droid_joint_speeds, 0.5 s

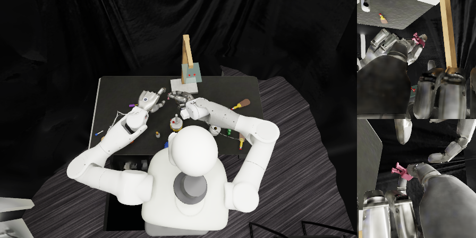R joints 93 -26 -13 95 16 -36 -19, 499 135 304, 11 99 -11, -56 16 81, 10, tips -37 -92 195, -35 -107 196, -17 -80 100, 3 -81 93, 21 -87 83. L joints 16 -61 68 126 -119 8 -23, 471 162 330, 56 -38 -74, 80 1 60, 45, tips -39 76 200, -37 131 200, -13 80 100, 8 81 93, 26 87 83. Camera 1 43 1275, 35 2 -94, 9 -100 1

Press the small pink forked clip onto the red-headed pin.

[-0.06, -0.02, 0.01, -0.02, -0.09, 0.03, 0.07, 1.00, 0.000, 0.000, 0.000, 0.000, 0.000, 0.000, 0.000, 0.000, 0.000, 0.000, 0.000, 0.000, 0.000, 0.000, 0.000, -0.01, -0.01, 0.01, 0.01, 0.01, -0.01, 0.00, 0.50, 0.000, 0.000, 0.000, 0.000, 0.000, 0.000, 0.000, 0.000, 0.000, 0.000, 0.000, 0.000, 0.000, 0.000, 0.000]
